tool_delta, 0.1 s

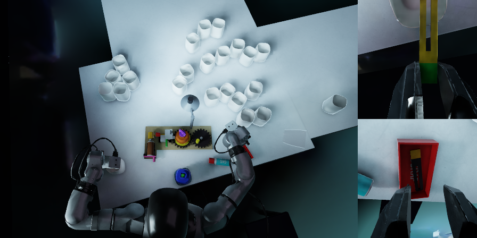R 290 1042 247, 25 97 5, 81 -23 53, 32. L -355 986 132, -27 96 1, -1 1 -100, 18. Camera 1150, 0 94 33, 100 0 0

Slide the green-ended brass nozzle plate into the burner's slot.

R500500500500500500501 L496499487502502507482
